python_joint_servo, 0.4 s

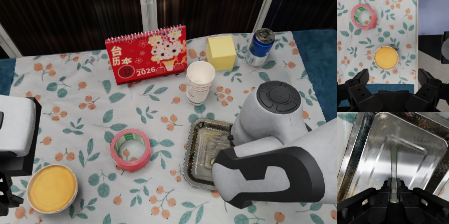R joints 5 11 5 -154 -3 165 51, 399 -176 33, 0 0 -100, -99 -12 0, 8. L joints -1 -41 0 -153 -1 112 46, 327 242 308, -1 -1 -100, -100 3 1, 85. Camera 182 18 785, 43 -4 -90, -9 -100 0
right.servo_j([0.085, 0.185, 0.083, -2.696, -0.046, 2.882, 0.883])
right.gripper.move(0.008)
left.servo_j([-0.017, -0.714, -0.005, -2.673, -0.012, 1.948, 0.803])
left.gripper.move(0.085)

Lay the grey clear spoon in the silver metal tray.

right.servo_j([0.086, 0.215, 0.076, -2.677, -0.060, 2.886, 0.887])
right.gripper.move(0.000)
